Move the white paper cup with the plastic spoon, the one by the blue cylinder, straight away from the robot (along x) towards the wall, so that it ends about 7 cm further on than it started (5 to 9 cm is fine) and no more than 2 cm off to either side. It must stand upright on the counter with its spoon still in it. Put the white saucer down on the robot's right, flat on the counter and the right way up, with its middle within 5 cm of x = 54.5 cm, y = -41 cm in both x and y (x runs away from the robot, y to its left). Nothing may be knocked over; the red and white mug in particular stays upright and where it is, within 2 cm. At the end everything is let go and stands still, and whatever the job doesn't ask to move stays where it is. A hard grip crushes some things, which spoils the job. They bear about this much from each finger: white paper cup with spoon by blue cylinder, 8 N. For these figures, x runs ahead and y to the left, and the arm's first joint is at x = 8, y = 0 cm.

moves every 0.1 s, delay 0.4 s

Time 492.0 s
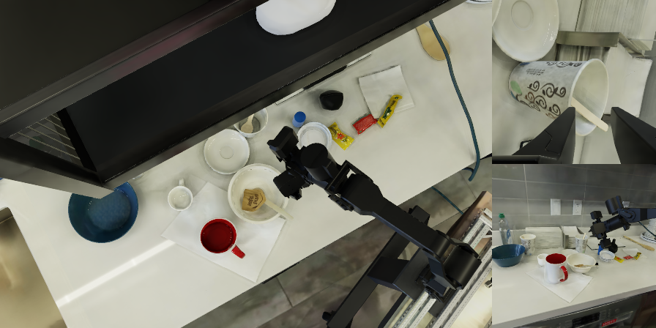C582 R511804305434563540446422533021

R493534499499478486500
R496530498498481489500
R497522498498485493500
R499514498499491496500
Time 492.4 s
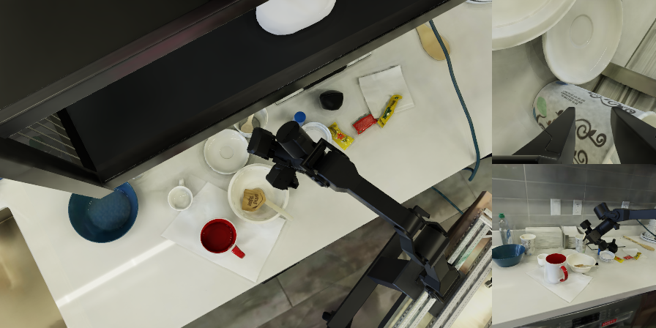C582 R506817306441578522423438514021

R499505499500497498500
hold
hold
hold
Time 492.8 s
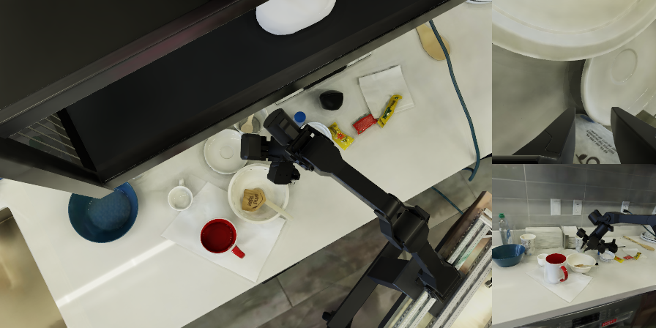C582 R505828306449585507414449495021

hold
hold
R499503500
R499503501
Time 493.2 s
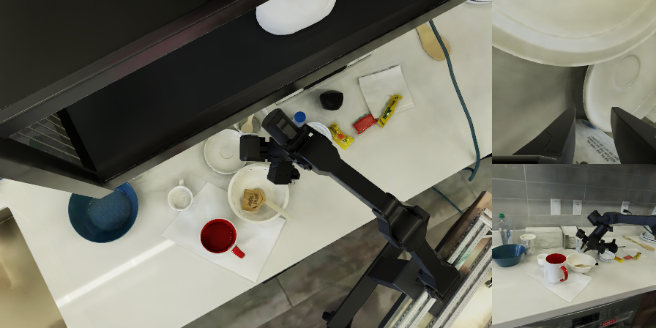C582 R505828305449586506414450494021

R498504501
R497503501
R497503501
R498502500
R498502500
R497503501
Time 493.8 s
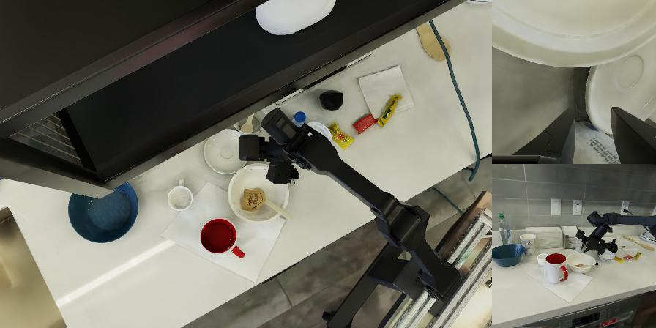C582 R505830306449586506414450494021

R498503501
R498503501499500501500
R498503501
R498502500
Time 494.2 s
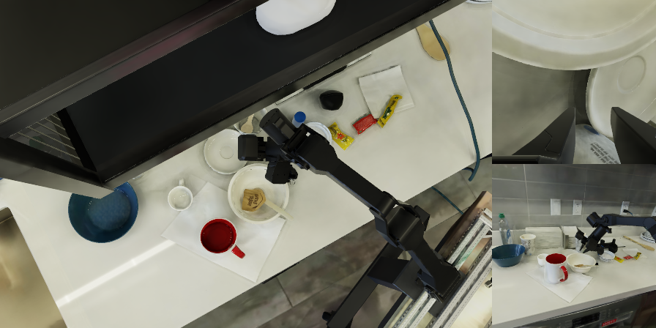C582 R504831306450586506414450494021

R498502501
R498502501
R497502501
R497504500
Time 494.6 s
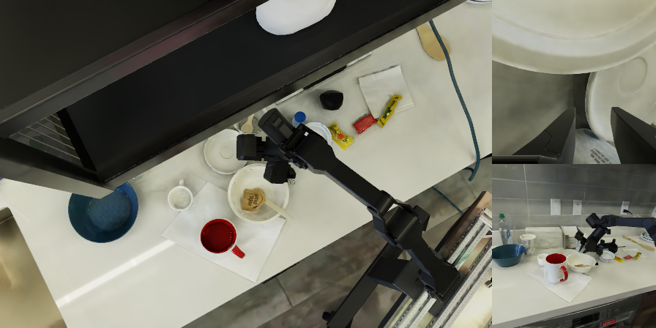C582 R503832306449586505414449495021

R497504501
R498501501
R498501500
R498502500
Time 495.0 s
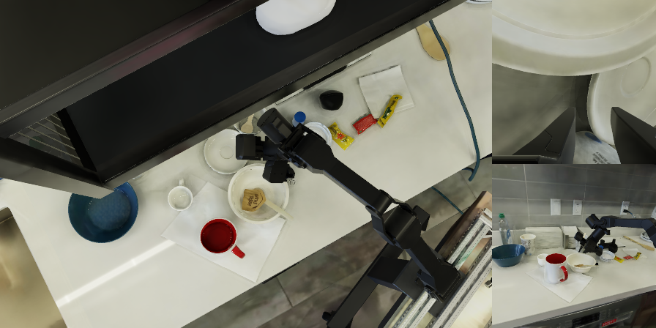C582 R502834306449586505414449495021

R498503501
R498505501
R497502501
R498502501
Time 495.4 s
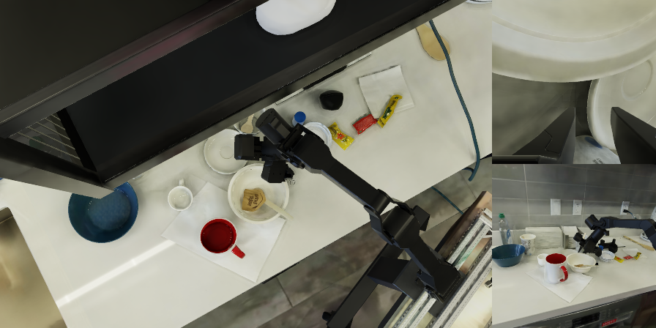C582 R502834306449586505414449495021

R498501501
R497502500
R497503500
R497503501
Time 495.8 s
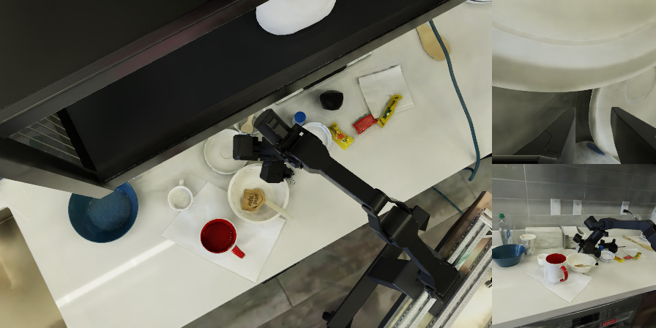C582 R501836307449586505414449495021

R497503501
R498502500
R498502500
R498503501
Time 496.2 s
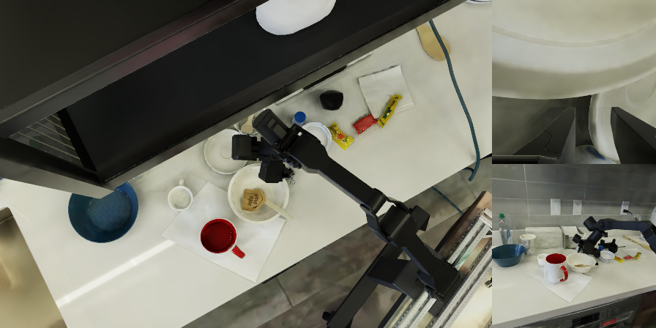C582 R500837307449586505414449495021

R498504501
R498503501
R499501501
R497501500
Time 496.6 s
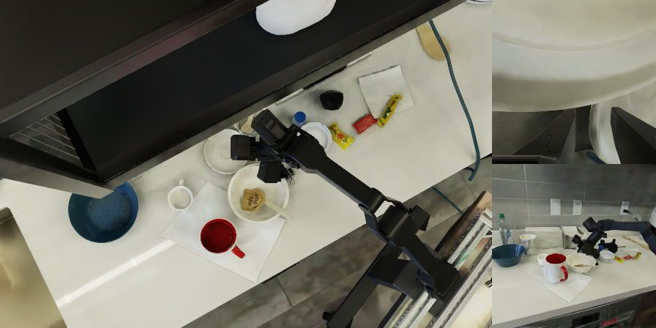C582 R499838307449586505414449495021

R497503500
R498503500
R499502500500500500479
R500500500500500500479
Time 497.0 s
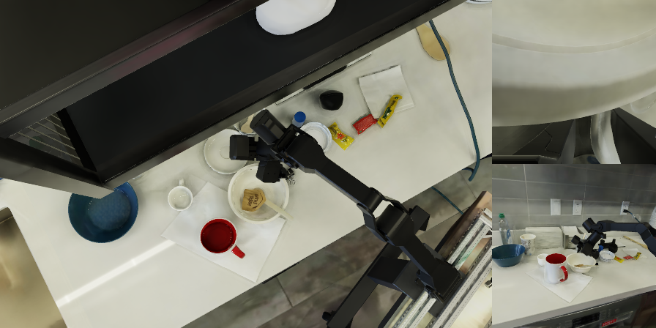C582 R499839307449586505414449495021

R500500500500500500491
R501503500500500499493
R501503499500500499493
R498494496500496502493
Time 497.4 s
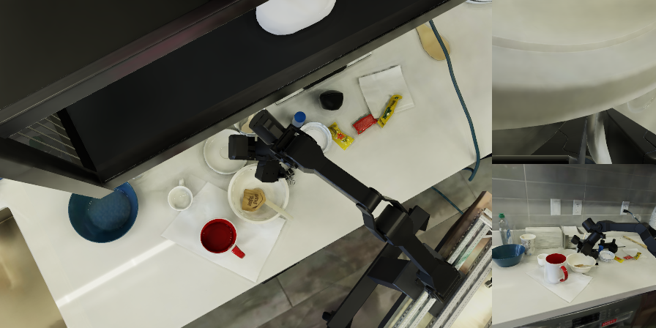C582 R498839308448585506415448494007

R498487493499492505493
R494481494499496506493
R492480496499501506495
R491479498500506506500
R492477499500509506500
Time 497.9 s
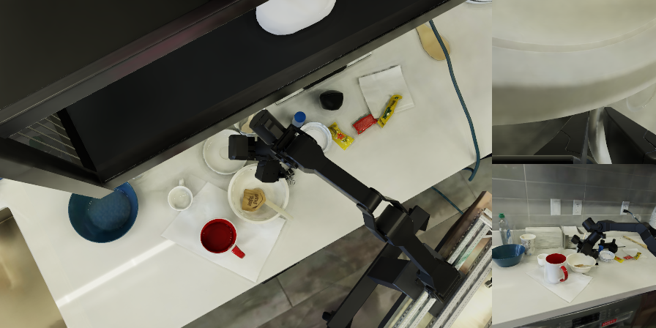C582 R498837306446584503416446491006

R495471497500510508500
R497468495500510510497
R501466490501508510497
R504464487501506508497
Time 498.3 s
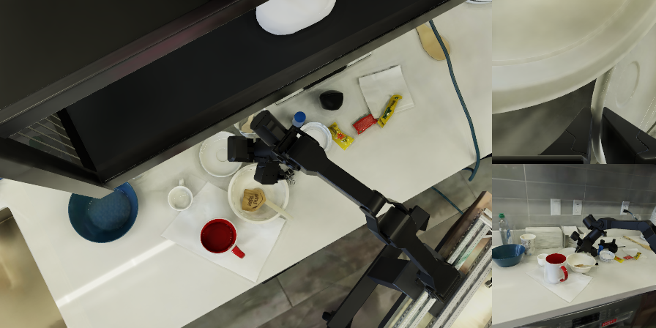C582 R495832305441581504419441495003

R512459480501503505497
R518456473
R525456471
R528457470
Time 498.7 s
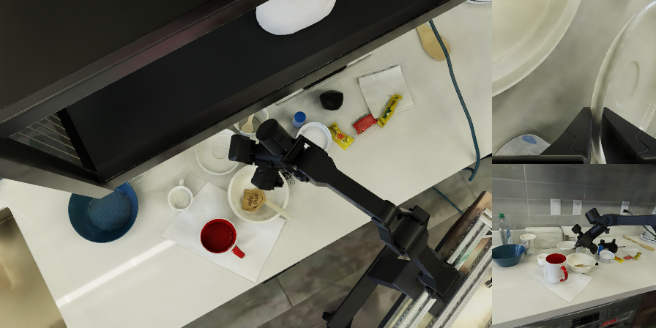C582 R494819302433573513427432506003

R528461471
R526463473
R520470480
R515478486
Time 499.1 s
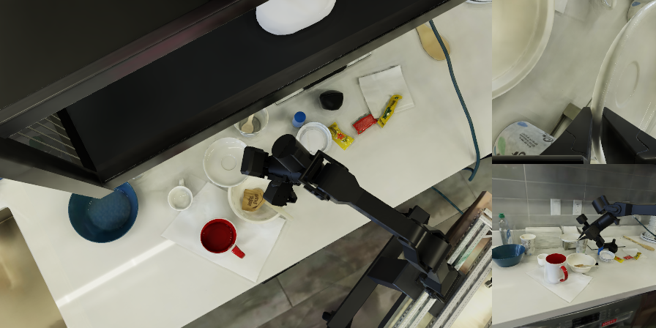C582 R503802291432572514428431506003

R507488493
R502494498
R500497500
R500497500
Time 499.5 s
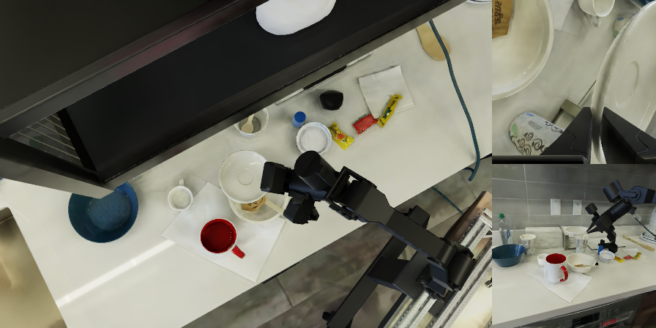C582 R511790282432572514428431506003

R500497500
R500497500
hold
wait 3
R503502508500502500497
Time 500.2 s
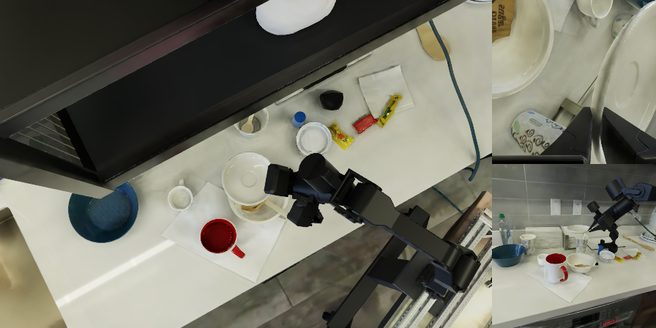C582 R512789282431571514428430505003

R510508530500508500497
R523517557500515500497
R539526582500522501497
R557532597500527501497
R577535603500531501497
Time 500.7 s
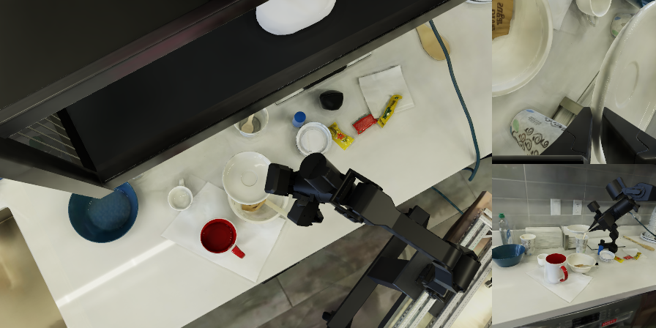C582 R513789284431571516429430507003

R596539602500533501497
R609540591501533501497
R616539576501532501497
R613535557501529501497
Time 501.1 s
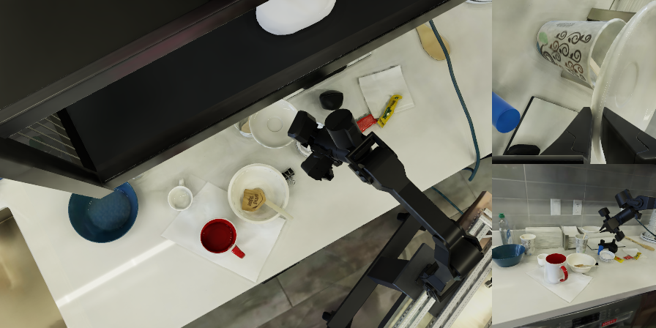C582 R534802322441570540437429532003

R600531539500525501497
R578523524500519501497
R547514512500511500497
R519506504500504500497
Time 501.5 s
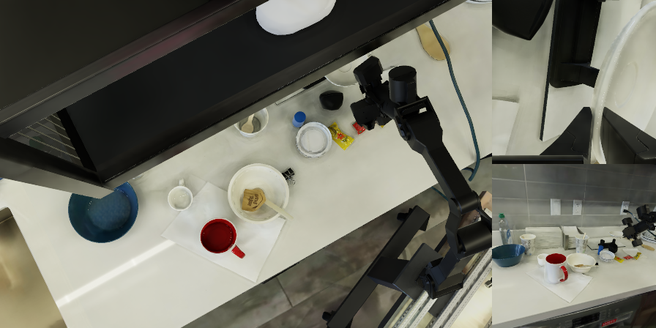C582 R579817354464569563458428555003

R502502500
hold
hold
hold
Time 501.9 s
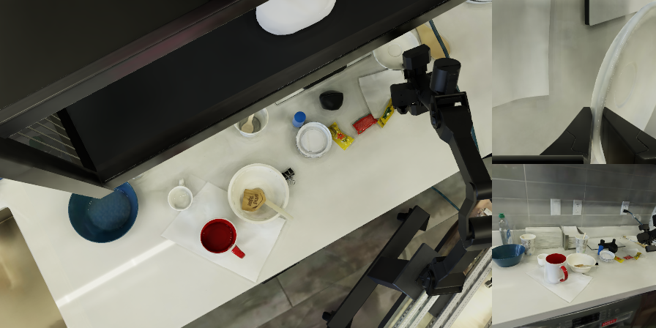C582 R600823360476569569469428562003

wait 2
R501506503498501499497
R502511506495502497497
R504512507494502497497
R503508505496501498497
R502507505497501498497
R502508505496501498497
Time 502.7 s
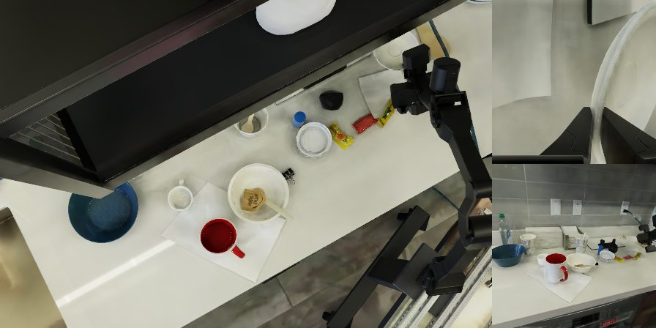C582 R600825361476570567469429563003

R503509505496501498497
R502508505496501498497
R502507505497501499497
R502504504498501499497
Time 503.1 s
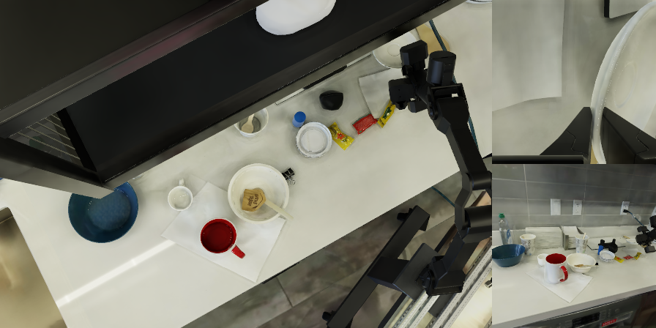C582 R601829363480575563467435568003

R502505503498501499497
R502505503497501499497
R501505503
R502504502498501499497
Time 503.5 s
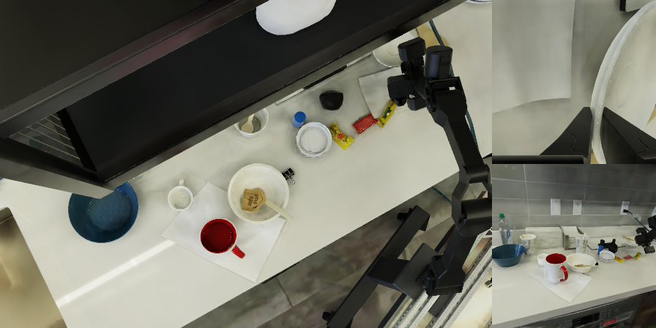C582 R601831365482578560467438571003

R501504502
R501504502498500499497
R502504502
R502504501
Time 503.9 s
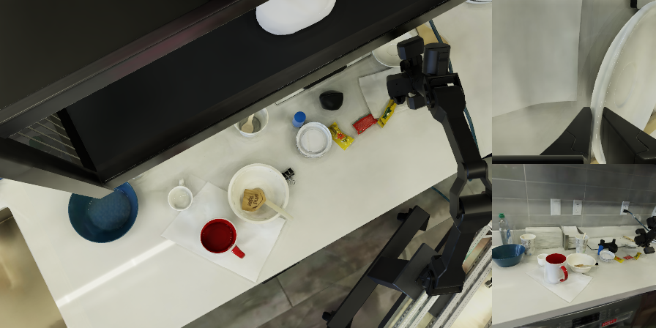C582 R602834366484581557467441574003

R501504501499501499497
R502505501
R501506501498501500497
R501508500
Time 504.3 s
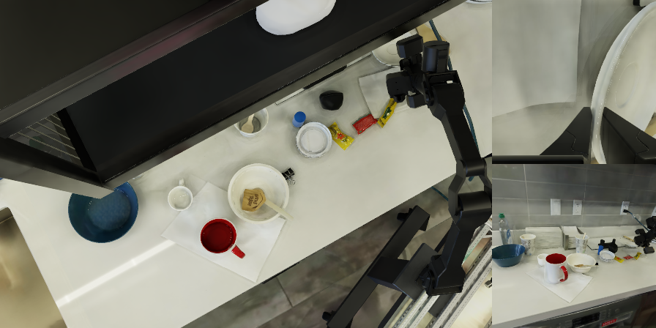C582 R602834366484581556466442574003

R501507500498500499497
R502509500497500499497
R501508500
R502507499
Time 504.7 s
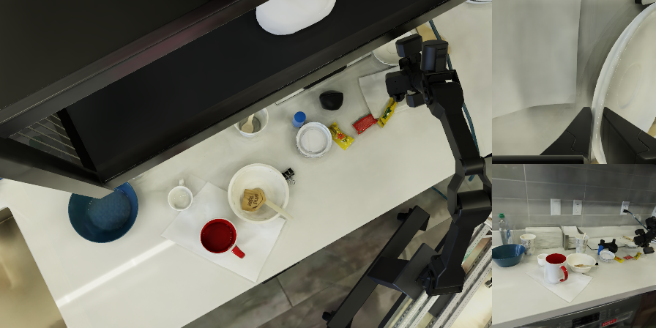C582 R602835367485582556466443575003

R501506498
R501506498
R501506498
R501505499
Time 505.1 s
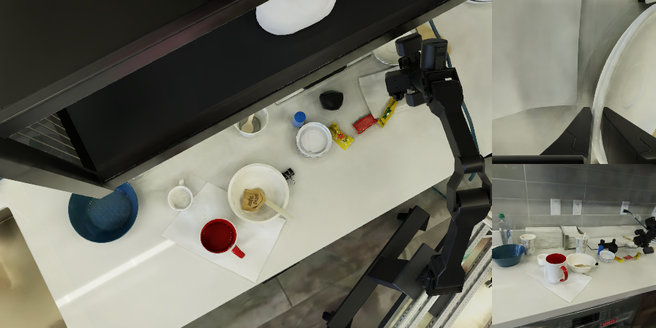C582 R602836367485582555466444576003

R500505499
R501503499
hold
hold
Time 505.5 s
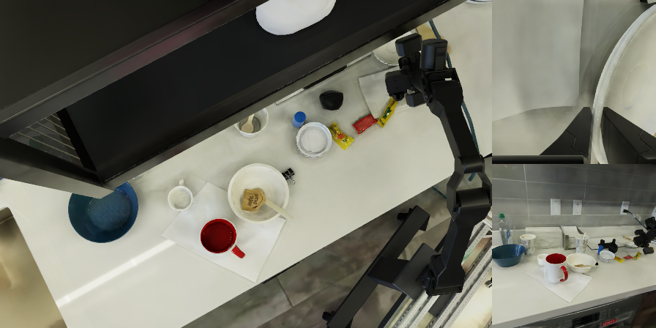C582 R602836367485583554466444576004

hold
hold
hold
hold
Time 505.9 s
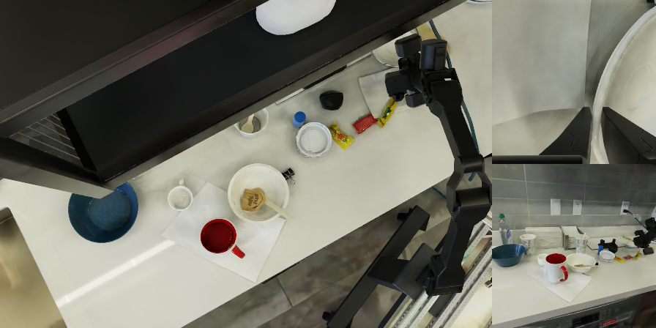C582 R602837367485583554466445576004

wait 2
R500500501500501500515
R499500500500501500515
R499499500500500500513
R500496501
R500496502
R500496501
R499497501
R501493495
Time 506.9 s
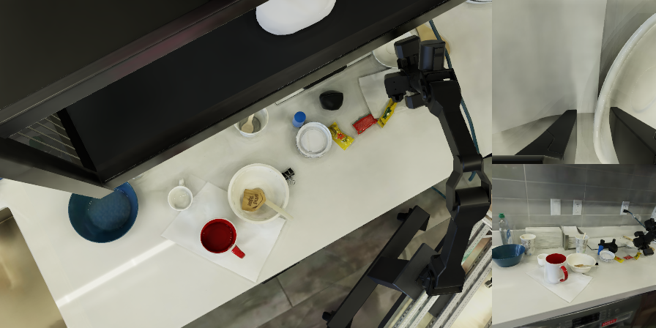C582 R603839366486584552466446577019

R502486491
R501481488
R498479486
R495475483
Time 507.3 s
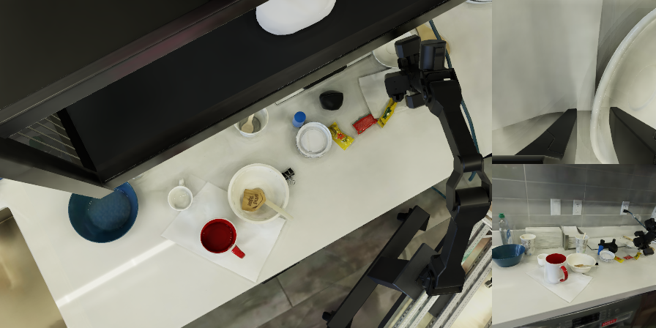C582 R603838366486584553466446577019

R493473480
R494477483
R495482488
R498491494
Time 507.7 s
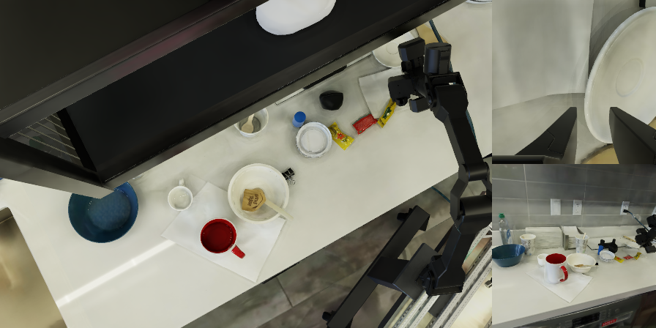C582 R602829361486584553466446577019

R499497498
hold
hold
hold
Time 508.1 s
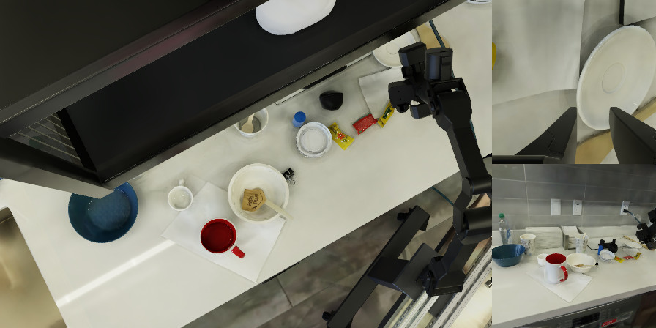C582 R600822355486584553466446577019

hold
hold
hold
hold
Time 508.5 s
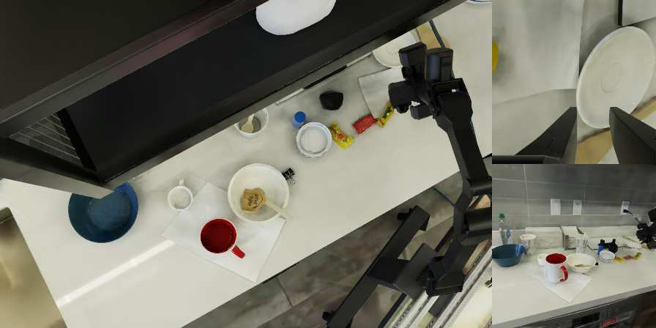C582 R600822355486584553466446577019

hold
hold
hold
hold
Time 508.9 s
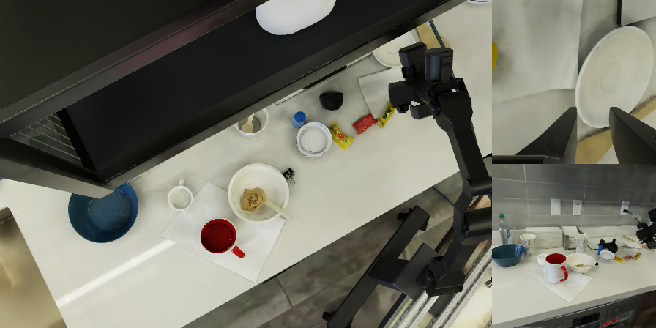C582 R600821355486584553466446577019

hold
hold
hold
hold
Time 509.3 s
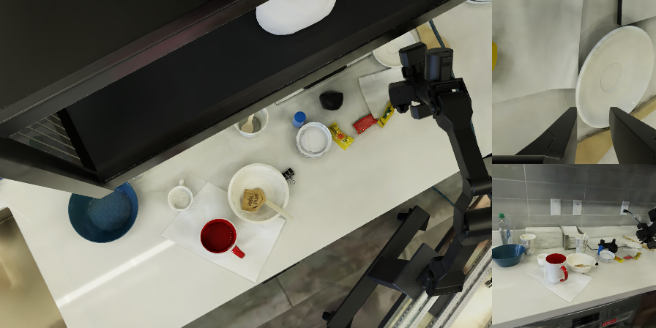C582 R600822355486584553466446577019

done
